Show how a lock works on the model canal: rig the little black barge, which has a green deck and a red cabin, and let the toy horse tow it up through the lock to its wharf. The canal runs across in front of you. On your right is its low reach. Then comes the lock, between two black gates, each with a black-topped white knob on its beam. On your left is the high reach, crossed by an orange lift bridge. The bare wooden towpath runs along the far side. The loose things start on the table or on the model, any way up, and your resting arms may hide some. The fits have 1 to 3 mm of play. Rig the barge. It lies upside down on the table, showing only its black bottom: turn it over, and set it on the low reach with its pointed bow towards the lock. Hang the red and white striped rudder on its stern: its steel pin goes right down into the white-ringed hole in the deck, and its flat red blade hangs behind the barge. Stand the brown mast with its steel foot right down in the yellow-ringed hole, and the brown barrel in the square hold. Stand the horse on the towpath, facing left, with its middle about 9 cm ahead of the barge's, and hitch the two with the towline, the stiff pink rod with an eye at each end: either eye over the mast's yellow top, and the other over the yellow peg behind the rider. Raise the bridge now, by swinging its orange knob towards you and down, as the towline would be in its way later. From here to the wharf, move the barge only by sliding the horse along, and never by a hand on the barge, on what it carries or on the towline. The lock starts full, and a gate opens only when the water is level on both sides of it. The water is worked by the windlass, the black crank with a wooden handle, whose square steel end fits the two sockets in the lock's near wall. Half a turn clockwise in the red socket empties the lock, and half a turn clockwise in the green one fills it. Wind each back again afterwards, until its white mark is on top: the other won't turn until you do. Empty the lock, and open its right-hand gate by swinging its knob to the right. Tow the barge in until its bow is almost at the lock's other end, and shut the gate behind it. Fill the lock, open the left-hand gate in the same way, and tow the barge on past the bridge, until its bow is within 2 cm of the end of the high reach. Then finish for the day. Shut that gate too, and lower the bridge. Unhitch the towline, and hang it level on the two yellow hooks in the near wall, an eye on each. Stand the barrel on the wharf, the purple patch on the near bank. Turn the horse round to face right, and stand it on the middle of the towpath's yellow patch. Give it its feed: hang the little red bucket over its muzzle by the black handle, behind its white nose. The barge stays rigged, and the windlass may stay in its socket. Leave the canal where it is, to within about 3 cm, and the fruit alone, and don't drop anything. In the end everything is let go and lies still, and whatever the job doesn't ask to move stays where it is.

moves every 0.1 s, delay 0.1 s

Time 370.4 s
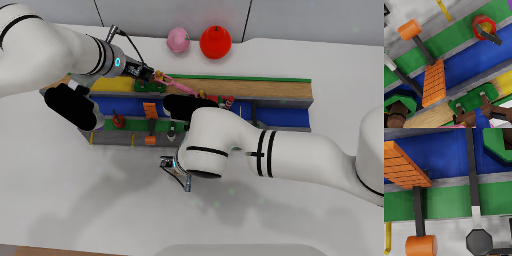C568 R489686302484597519598517494031e550584274 L474652346528586543416500555018e413582274

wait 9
R502490499
R503480497
R504475497
R504475497
R499470490506500497500
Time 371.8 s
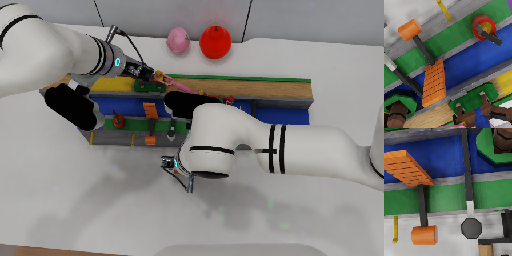C568 R490678300484597518598517494031e551580276 L474652346528586543416500555018e413582274

R493464482512500494500
R488458487515497491500
R490456500517498490500
R491461517516499491500
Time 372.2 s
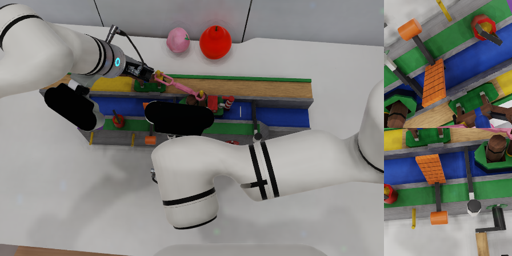C568 R488662298496592538599507493031e543572276 L474652346528586543416500555018e413582274

R494470525513499492500e472477492
R498486528509501495500e483486495
R499499525505501497500
R500511518
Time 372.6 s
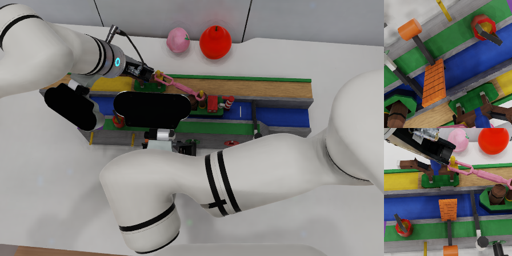C568 R487655307503587550600500494031e534567274 L474652346528586543416500555018e413582274

R500516513
R501518509
R501516508
R500509504
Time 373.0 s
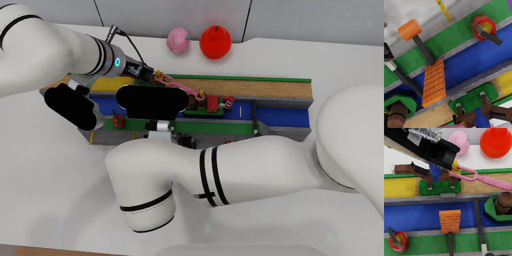C568 R487661312503586550600500494031e533569273 L474652346528586543416500555018e413582274

R500503501e499497500
Re499495501
R500499502
R500498502
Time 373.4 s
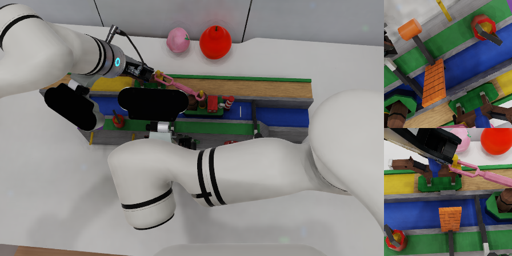C568 R487663312503587550600500494031e532570273 L474652346528586543416500555018e413582274

hold
hold
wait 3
R501500500500500500475
R501500500500500500475
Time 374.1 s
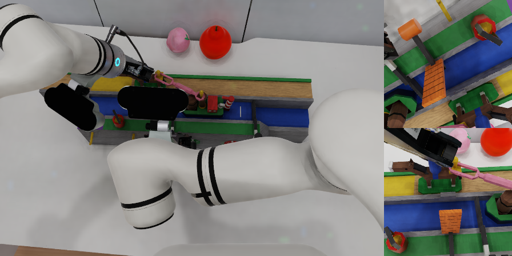C568 R487662312503587550600500494020e532569273 L474652346528586543416500555018e413582274

R500501500500499500486
R499501500500499500492
R500501500500500500492
R500501499500500500492
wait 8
R503500500
R506500501
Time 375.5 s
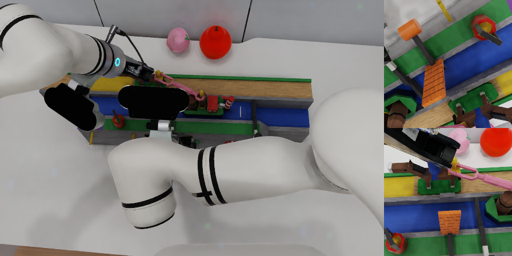C568 R487662313503586550600500494015e533569273 L474652346528586543416500555018e413582274

R508500501
R509500501
R508500501
R507500502
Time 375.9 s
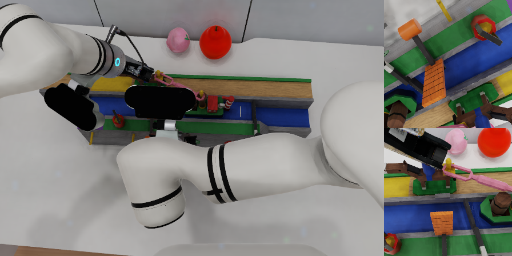C568 R490662313503586550600500495015e535569274 L474652346528586543416500555018e413582274

R508500503
R508500504
R508500504
R507500503
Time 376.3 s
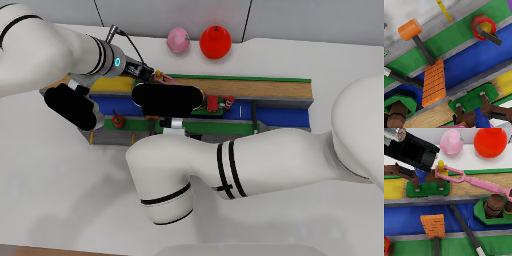C568 R492662313503587550600500494015e538568275 L474652346528586543416500555018e413582274

R507500504
R507500505
R507500506
R506500506
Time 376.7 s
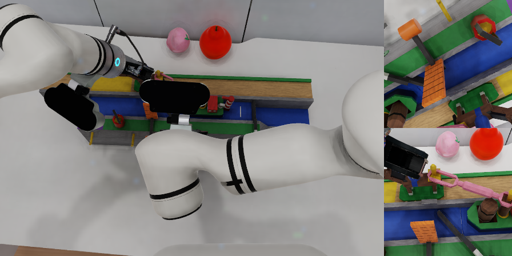C568 R495662315503587550600500494015e540568276 L474652346528586543416500555018e413582274

R505500505
R504500505
R504500506
R504500507
